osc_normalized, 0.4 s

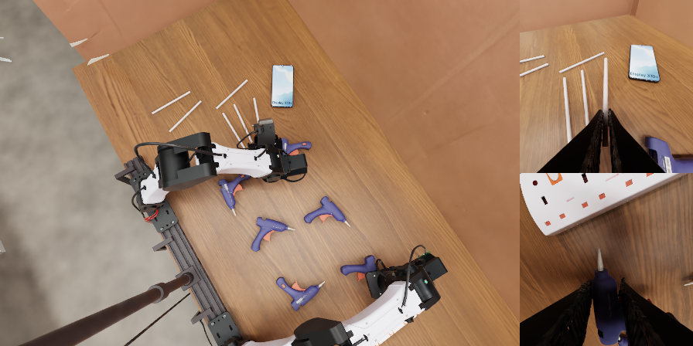R 451 -303 58, -4 -10 -99, -95 32 1, 31. L 397 257 59, 30 78 -55, 93 -37 -1, 6. Camera 218 -18 999, 11 17 -98, 85 -52 1

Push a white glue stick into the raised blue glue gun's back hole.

[-0.064, 0.185, 0.195, 0.149, -0.285, 0.281, 1.00, -0.158, -0.184, 0.190, 0.002, -0.006, -0.439, 1.00]
